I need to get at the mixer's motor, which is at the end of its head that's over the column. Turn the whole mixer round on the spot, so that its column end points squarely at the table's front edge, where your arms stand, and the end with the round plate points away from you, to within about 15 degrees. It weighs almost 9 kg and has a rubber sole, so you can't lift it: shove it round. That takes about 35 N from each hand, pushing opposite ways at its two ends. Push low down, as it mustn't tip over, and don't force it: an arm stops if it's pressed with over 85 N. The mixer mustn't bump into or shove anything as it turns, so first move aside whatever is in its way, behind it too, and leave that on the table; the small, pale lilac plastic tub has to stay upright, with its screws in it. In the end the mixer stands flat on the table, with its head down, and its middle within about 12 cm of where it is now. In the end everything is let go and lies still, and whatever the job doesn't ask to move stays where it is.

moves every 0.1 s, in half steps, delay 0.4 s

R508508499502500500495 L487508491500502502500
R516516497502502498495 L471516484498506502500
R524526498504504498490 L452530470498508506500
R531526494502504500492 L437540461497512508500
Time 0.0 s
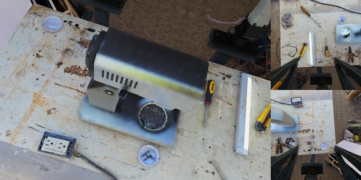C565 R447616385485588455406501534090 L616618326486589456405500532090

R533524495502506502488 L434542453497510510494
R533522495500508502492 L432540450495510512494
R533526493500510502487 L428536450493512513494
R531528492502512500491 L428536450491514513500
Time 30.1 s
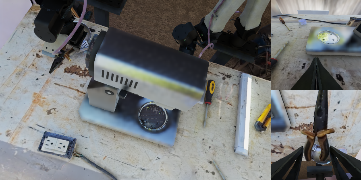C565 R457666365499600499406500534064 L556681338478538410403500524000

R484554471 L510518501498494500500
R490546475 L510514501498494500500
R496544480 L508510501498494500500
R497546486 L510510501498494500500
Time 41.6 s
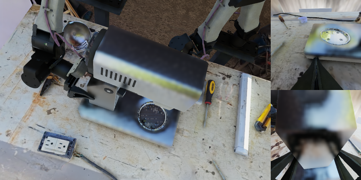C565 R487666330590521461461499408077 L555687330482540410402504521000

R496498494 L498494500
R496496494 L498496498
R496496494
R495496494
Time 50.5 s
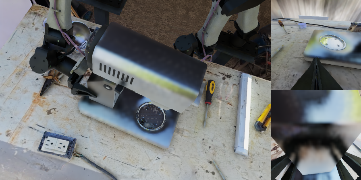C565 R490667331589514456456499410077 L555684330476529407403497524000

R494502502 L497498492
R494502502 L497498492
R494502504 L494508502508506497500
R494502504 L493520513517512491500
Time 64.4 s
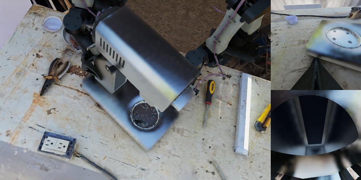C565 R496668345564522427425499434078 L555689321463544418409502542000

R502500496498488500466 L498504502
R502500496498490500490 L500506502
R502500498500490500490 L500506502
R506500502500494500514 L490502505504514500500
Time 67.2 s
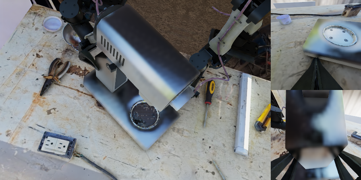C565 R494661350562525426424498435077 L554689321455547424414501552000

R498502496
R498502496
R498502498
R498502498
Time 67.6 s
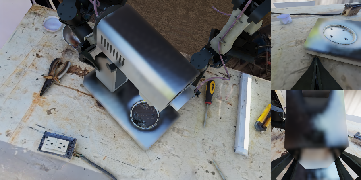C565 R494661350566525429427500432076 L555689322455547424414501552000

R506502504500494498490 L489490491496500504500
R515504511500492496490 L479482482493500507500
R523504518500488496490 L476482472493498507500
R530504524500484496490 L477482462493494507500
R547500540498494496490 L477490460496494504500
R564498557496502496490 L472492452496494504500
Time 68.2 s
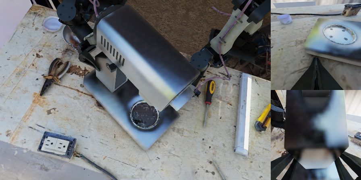C565 R494661350566525429427500432076 L555688322455547424414501552000

R567496568496512496490 L464488447496496506500
R500500500500500500490 L500500500500500500500
R500500500500500500468 L500500500
R502502498500498500468 L496494494
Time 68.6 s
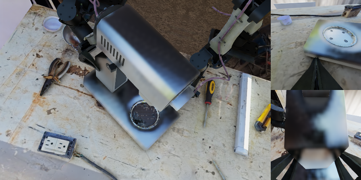C565 R494661350563524426424499435077 L554688321456547424414501551000

R500502498500502500468 L496498498
hold
hold
R511502507498498500490 L487500493498502502500
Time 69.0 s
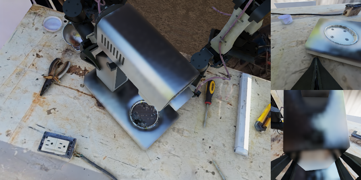C565 R495661350561525425422499437077 L555688321456547424414501551000

R521502514498496498490 L475496484498506506500
R528504520498492498490 L472496472496504506500
R532504525500488496490 L473498464496500506500
R549502540498498496490 L471500456
R564500553496506498490 L464502449
R575496564496514498490 L458496444498500506500
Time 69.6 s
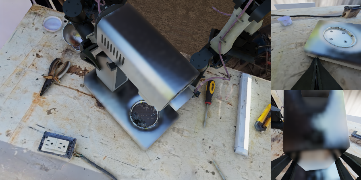C565 R495661350561525425422499437077 L554687321454546424415501552000

R500500500500500500490 L500500500500500500500
R500500500 L500500500
R504504500500492500490 L504494502
L502496502
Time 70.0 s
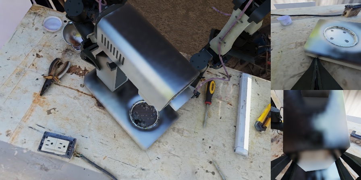C565 R495661350559524423421499439078 L554688320455547424415502552000

L502496502
L500496500
L498496500
L498496500
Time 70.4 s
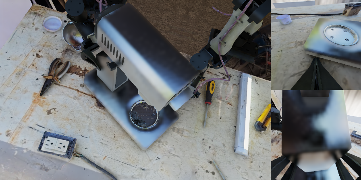C565 R495661350559524423421499439078 L555689321455548425415502552000

L498496500
hold
hold
hold
R507504507502496500490 L489494491498502504500
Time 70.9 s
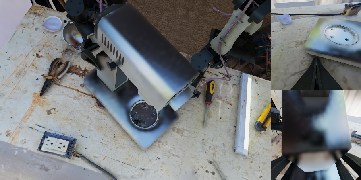C565 R495661350559524423421499439078 L555688321455547424415502552000

R517504513502494500490 L477486482495506508500
R522504520502490498490 L472484472495504508500
R528506524504486498490 L473486464498500506500
R545504540502494498490 L473492458
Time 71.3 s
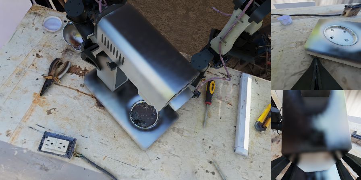C565 R495661350560524424422499438077 L555688321455547424415501552000

R562502555500504498490 L468492451
R569500564500514498490 L460490447496500506500
R500500500500500500490 L500500500500500500500
R500500500500500500466 L500500500
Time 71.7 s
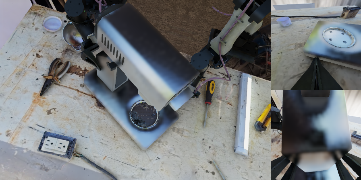C565 R495661350560524424422499438077 L554687320454547424415501553000

R496502494500492500466 L507498507
R500502498500500500468 L504494504
R500502498500500500468 L504496504
R500502498500500500468
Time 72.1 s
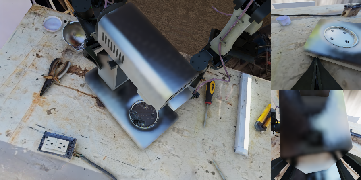C565 R496661350554524420417499444079 L554688320454548425415502553000

hold
hold
hold
hold
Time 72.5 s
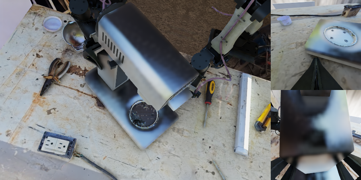C565 R497661350557524421419499441078 L555687321454547425415501553000

R509504507 L489498491498506504500
R519504516502500500490 L477494482498512506500
R524504522504496498490 L472494472498510506500
R528506526504492496490 L475498464498506504500
R545504540502502498490 L471500462
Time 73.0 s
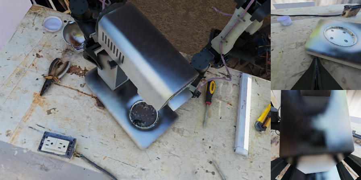C565 R497661350557524421419499441077 L555687321454547425415501553000

R562500553500510498490 L463498459498502504500
R571500564500520498490 L456498452498502506500
R500500500500500500467 L500500500500500500500
R500500500500500500465 L500500500
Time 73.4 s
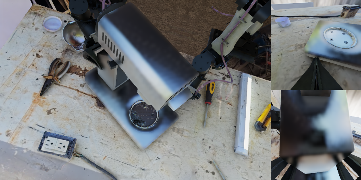C565 R497661350557524421419499441077 L554687319452547426416501555000

R506502500500498500466
R502502500502504500467
hold
R511504509504500500490 L485496493500506504500
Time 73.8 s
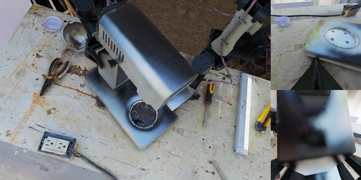C565 R497661350553524418416499446079 L554688319452548426416501555000

R519506516504498498490 L473494486498512506500
R524506522506494498490 L470494476498510506500
R528508528506490496490 L469494467498506506500
R545506542506498496490 L463494463498504506500
R500500500500500500490 L500500500500500500500
L500500500
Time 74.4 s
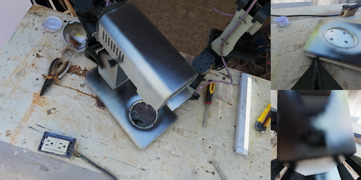C565 R497661350553524418416499446079 L553687319451548427417501556000

R494502496 L502492500
R498500496 L498492500
L498494500
hold
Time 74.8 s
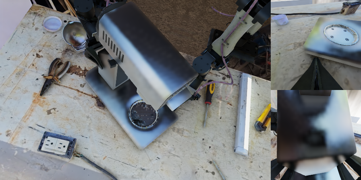C565 R497661350553524418416499446079 L554689320451549428418501557000

hold
hold
R504498498500500500490 L492492495491502507500
R508496501500498500490 L485484489485504515500
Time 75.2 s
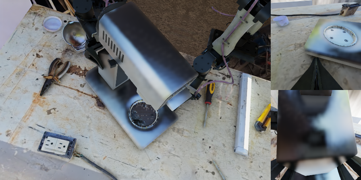C565 R498661350554523419417499444078 L554688320451548428418501557000

R514496503500496500490 L479478484476506520500
R518494505500492500490 L475480482474508522500
R527490510498488498490 L470466470474506522500
R535488513498482498490 L463446459476504524500
R550484526496488498490 L454442452480502522500
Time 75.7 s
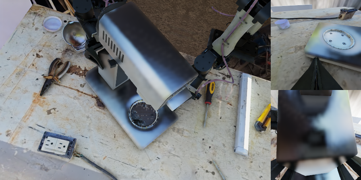C565 R498661350555523420417499444078 L553686319449543426418500557000

R567482540494490498490 L444444445480502520500
R580480551494494496490 L435444437482502521500
R593476562492496495490 L428444428482502521500
R500500500500500500490 L500500500500500500500
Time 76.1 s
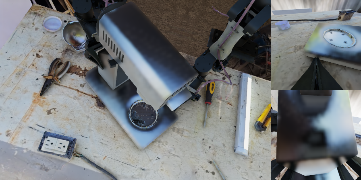C565 R498661350555523420418499443078 L554688319448539425418501557000

L500500500500500500500
R500500496498492500466 L496498498
R500500498500494500467
R500500498500496500467
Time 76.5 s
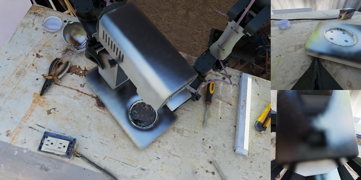C565 R498661350553524418416498446079 L554688319448540425418502557000

hold
hold
hold
R508496505500498500490 L481482488493504509500
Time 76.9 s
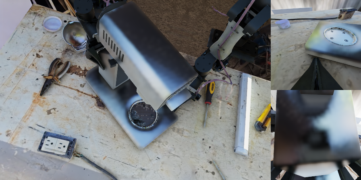C565 R498661350555523420418498443077 L554688319448541425418502557000

R517492509498494500490 L466464479485508517500
R527490514498488498490 L462456469482506519500
R537488519496484498490 L461450461482504519500
R552484530496488498490 L452452452484504519500
R565480543494492498490 L442452445484504519500
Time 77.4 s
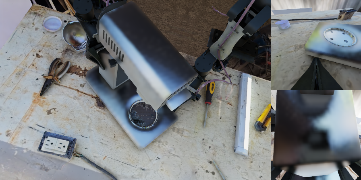C565 R499661350556523420418498443077 L554688319448539425418501557000

R578480554494494498490 L433454436485502517500
R593478566492496495490 L426454428485502517500
R500500500500500500490 L500500500500500500500
R500500500500500500490 L500500500
R496500496498490500467 L493488491
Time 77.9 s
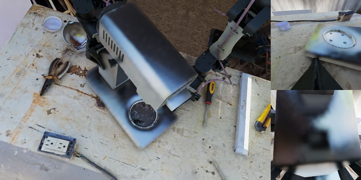C565 R499661350555523420418498443077 L553687319447538424418501558000

R500500496498490500467
R500500498500494500468 L506504504
R500500498500498500469 L506504504
R500500498500498500469 L504502504
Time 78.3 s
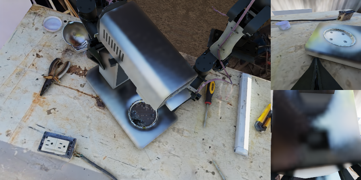C565 R499661350555523420418498443077 L553687318447538424418501558000

R510496505498494500490 L492496495496504506500
R519492510498490500490 L483488487491508511500
R527490514498488498490 L476480476489506513500
R535488519496484498490 L469470465487504515500
R552484532496486498490 L459468459487504515500
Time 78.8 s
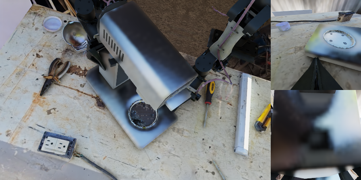C565 R499661350556523420418499442077 L553687319447538424418501558000

R565482545494490498490 L452468452487502513500
R578480554492494497490 L442468445487502513500
R500500500500500500490 L500500500500500500500
R500500500500500500490 L500500500
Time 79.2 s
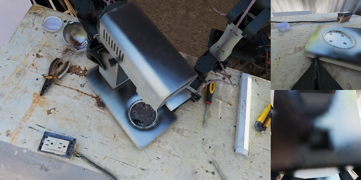C565 R499661350556523420418499442077 L553687318446537425419501559000

R496500496 L507500509
R498500496 L507500509
L505500506
L502496502
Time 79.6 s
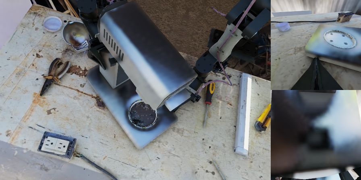C565 R500661350552524418416498446078 L553687318446537424419501558000

L500494500
L500494500
R510496503498496500490 L487484493495506508500
R521492510498494500490 L475474486491510511500
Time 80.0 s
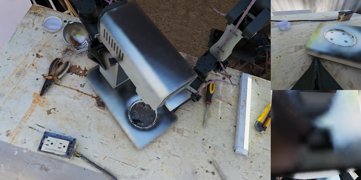C565 R500661350554523419417499444077 L554688319446538425419501558000

R529490514498490498490 L470466474489508513500
R537486519496486498490 L469464465487504513500
R552484530494488498490 L459466457487502511500
R567482543494492498490 L452466450489502511500
R580480553492494495490 L442466443489502511500
